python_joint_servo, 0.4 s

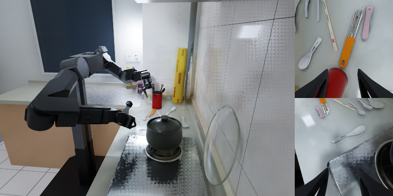R joints -14 72 42 -115 -56 23 24, 318 -228 117, 37 67 -65, 88 -48 0, 49. L joints 33 -48 -34 107 54 -47 -77, 386 211 133, 27 -31 -91, -96 -14 -24, 49. Camera 516 -1138 614, -11 93 -34, 99 11 0
right.servo_j([-0.251, 1.261, 0.726, -2.007, -0.970, 0.393, 0.417])
right.gripper.move(0.049)
left.servo_j([0.581, -0.831, -0.601, 1.860, 0.939, -0.822, -1.344])
left.gripper.move(0.049)

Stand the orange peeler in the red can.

right.gripper.move(0.050)
left.servo_j([0.824, -0.753, -0.933, 1.677, 1.018, -0.945, -1.477])
